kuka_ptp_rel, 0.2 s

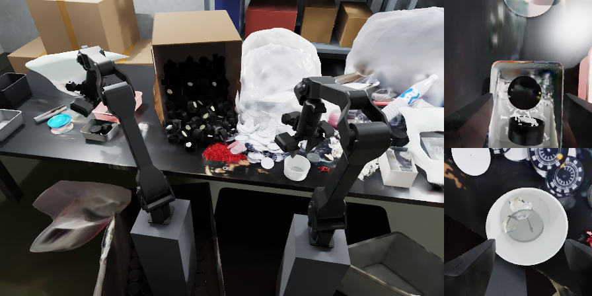R joints 14 82 61 -66 -1 -21, 239 -169 97, 5 3 -100, 57 -82 0, 54. L joints 42 126 114 -61 -18 -44, 337 599 114, 2 43 -90, 100 -3 1, 53. Camera -485 -30 714, 75 12 -65, 16 -99 0

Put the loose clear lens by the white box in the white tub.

R: PTP_REL {A1 -0.01, A2 -0.06, A3 2.06, A4 -2.14, A5 0.00, A6 -0.01}
R: GRIP(53.3)
L: GRIP(54.8)
